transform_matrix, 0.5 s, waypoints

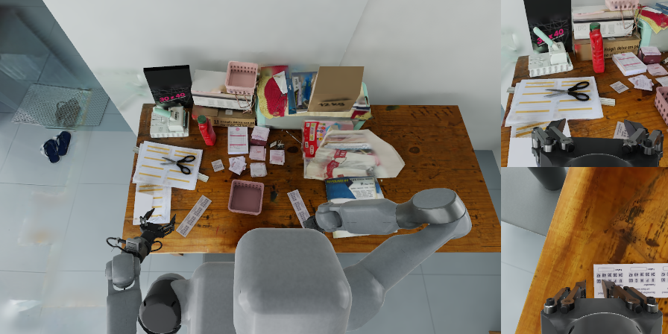R 268 -272 20, 0 0 -100, 93 36 0, 26. L 303 342 208, 80 -19 -56, -24 -97 -1, 89. Camera 35 24 1322, 38 -2 -92, 0 -100 2
right matrix: -0.361 0.932 0.003 0.268 0.932 0.361 -0.002 -0.272 -0.002 0.002 -1.000 0.020; gripper: 0.026
left matrix: 0.545 -0.240 0.803 0.303 -0.142 -0.971 -0.194 0.342 0.826 -0.008 -0.563 0.208; gripper: 0.089

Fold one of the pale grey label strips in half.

right matrix: -0.370 0.929 0.003 0.269 0.929 0.370 -0.004 -0.274 -0.005 0.001 -1.000 0.015; gripper: 0.000
